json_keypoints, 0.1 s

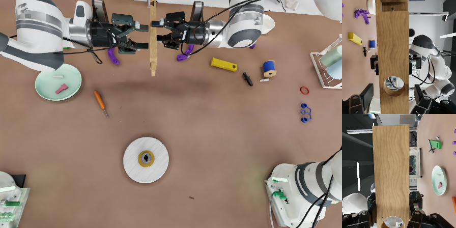R 486 -1 261, -1 100 0, -1 0 -100, 53. L 455 23 262, 0 -100 -1, 0 -1 100, 72. Camera -3 7 706, 38 -11 -92, -4 -99 10
{"right": {"points": [486.7, -120.6, 260.7, 486.3, -0.8, 297.7, 485.5, -0.5, 224.7]}, "left": {"points": [454.4, 143.1, 262.9, 454.8, 22.7, 307.5, 454.5, 23.6, 216.0]}}

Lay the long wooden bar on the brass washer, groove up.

{"right": {"points": [486.6, -120.6, 260.6, 486.0, -0.7, 277.4, 485.7, -0.5, 245.3]}, "left": {"points": [457.9, 129.4, 262.1, 458.0, 8.9, 306.5, 457.1, 9.9, 215.0]}}
